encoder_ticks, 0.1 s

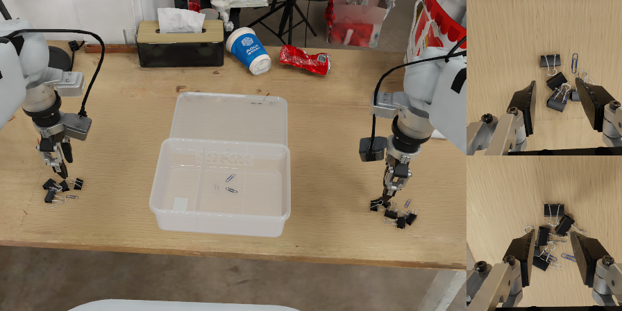R joints 52 69 -129 53 66 -12 -65, 625 -316 65, 0 0 -100, 98 -18 0, 36. L joints -44 -68 122 -36 -58 -2 74, 657 347 65, 0 0 -100, -100 -1 0, 38. Camera 8 -15 865, 66 1 -75, 4 -100 1
2642,2830,577,2650,2804,1913,1311,36,1546,1270,3440,1633,1391,2025,2887,38

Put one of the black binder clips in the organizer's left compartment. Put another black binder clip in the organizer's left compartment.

2631,2832,581,2642,2806,1920,1315,38,1555,1267,3438,1635,1389,2032,2879,38
